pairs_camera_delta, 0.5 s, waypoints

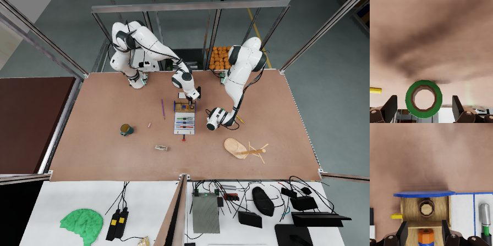R 63 -193 1058, 16 34 93, -4 94 -34, 50. L 375 -121 1102, 49 -44 75, -82 -53 23, 76. Camera 1039, -2 -33 -94

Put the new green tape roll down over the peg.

R: position x=+0 y=+0 z=+0 rotation rx=+0.0 ry=+0.0 rz=-0.1 grip=+1 | L: position x=+3 y=-2 z=+8 rotation rx=+0.3 ry=-1.4 rz=+1.4
